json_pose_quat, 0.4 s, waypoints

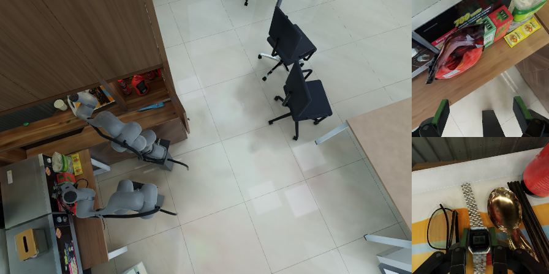R 478 -494 447, 27 -46 -85, -87 -50 0, 32. L 346 276 390, 47 0 -88, 1 -100 0, 91. Camera -619 173 2121, 6 -29 -95, -98 -21 0
{"right": {"position": [0.478, -0.494, 0.447], "rotation": [0.139, 0.832, -0.480, 0.241], "gripper": 0.032}, "left": {"position": [0.346, 0.276, 0.390], "rotation": [0.000, -0.970, -0.003, -0.242], "gripper": 0.091}}

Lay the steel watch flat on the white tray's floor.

{"right": {"position": [0.474, -0.491, 0.442], "rotation": [0.136, 0.832, -0.482, 0.238], "gripper": 0.005}}
